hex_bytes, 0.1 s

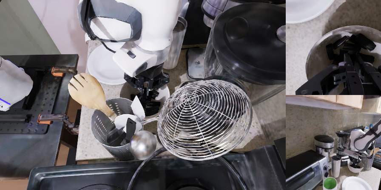R 4 474 273, -6 100 -4, 100 6 -4, 12. Camera 546, 0 88 48, 100 1 0

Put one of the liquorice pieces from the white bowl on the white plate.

8097F97C27EE8067F4FF6
